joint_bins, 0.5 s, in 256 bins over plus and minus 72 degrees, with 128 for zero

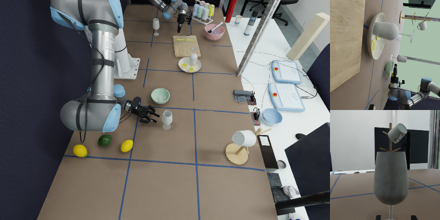R joints -5 -98 107 -139 25 177, 335 -535 61, 93 -35 -12, -35 -94 0, 44. L joints -54 -97 -85 -51 -224 43, 465 378 156, -10 -97 -21, 14 -23 96, 44. Camera 418 -1122 1004, -3 57 -82, 100 6 1

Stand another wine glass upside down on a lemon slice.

128 128 128 128 128 128 128 127 149 134 99 124 191 127
